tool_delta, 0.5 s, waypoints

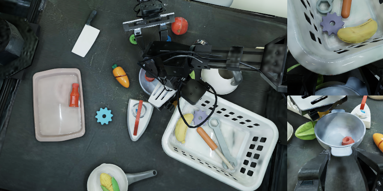R 39 700 242, 20 37 -91, -98 0 -21, 39. L 119 715 96, 44 78 -44, -63 -8 -77, 55. Camera 753, 1 99 16, 100 -1 0

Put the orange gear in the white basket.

R500500500500500500494 L500500499500500500491
